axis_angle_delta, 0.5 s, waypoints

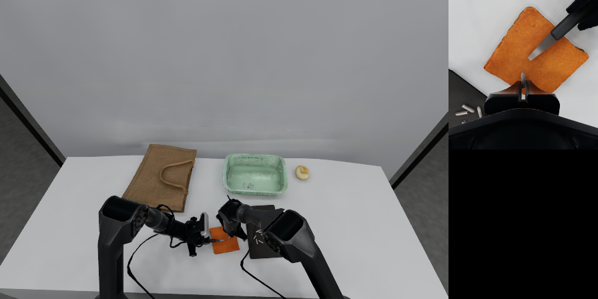R 314 -11 39, 5 -1 -100, 63 77 2, 4. L 281 91 44, 9 -61 -79, 99 10 4, 12. Camera -89 -12 989, 67 4 -74, 4 -100 -2

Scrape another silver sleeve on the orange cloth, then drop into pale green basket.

right position: -0.7 1.7 -1.3; rotation: -0.36 0.19 -0.91 2.8; gripper: 0.0
left gripper: 0.0
